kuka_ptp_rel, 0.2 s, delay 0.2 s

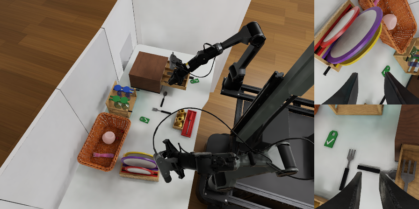R joints 22 85 -42 27 11 -11, 345 -144 164, 57 35 -74, 24 -93 -26, 18. L joints 18 53 -42 -28 47 -21, 261 316 263, 65 -15 -74, 57 -55 61, 30. Camera 206 568 1107, 15 -50 -85, -96 -29 0

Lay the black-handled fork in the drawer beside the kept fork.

R: PTP_REL {A1 4.40, A2 6.66, A3 -7.89, A4 -8.18, A5 7.92, A6 12.61}
R: GRIP(16.7)
L: GRIP(30.3)
